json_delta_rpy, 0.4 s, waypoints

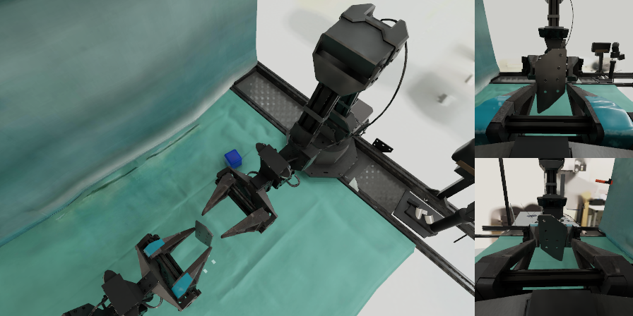R 2 -72 179, 1 98 21, 100 -1 3, 56. L 2 -21 162, 0 -98 21, -100 0 0, 46. Camera -119 -17 689, 34 -31 -89, -68 -74 0

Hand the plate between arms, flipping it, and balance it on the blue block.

{"right": {"position": {"x": -1.9, "y": 30.6, "z": 4.8}, "rotation": {"roll": -1.3, "pitch": 0.6, "yaw": 0.7}, "grip": 1.00}, "left": {"position": {"x": 0.0, "y": 0.0, "z": -0.4}, "rotation": {"roll": 0.0, "pitch": -0.1, "yaw": 0.0}, "grip": 0.62}}
